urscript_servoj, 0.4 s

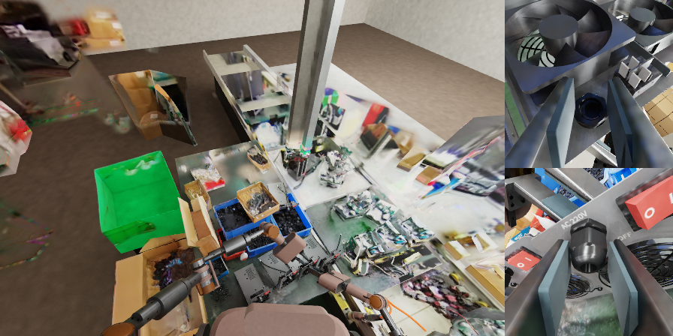R joints 93 -59 -107 -98 80 41 -18, 412 -208 150, 57 72 -41, 45 -68 -58, 23. L joints -134 -108 154 -49 -73 58 -67, 453 -178 153, -21 -71 -67, 46 -68 57, 20. Camera -60 61 1315, 70 3 -71, 5 -100 0
servoj([1.6223, -1.0305, -1.8645, -1.7039, 1.3990, 0.7129, -0.3088]) # right
rq_move(181) # right
servoj([-2.3441, -1.8861, 2.6845, -0.8535, -1.2658, 1.0049, -1.1744]) # left
rq_move(189) # left

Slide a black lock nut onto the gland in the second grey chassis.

rq_move(215) # right
servoj([-2.3482, -1.8899, 2.6927, -0.8440, -1.2822, 1.0006, -1.1721]) # left
rq_move(203) # left
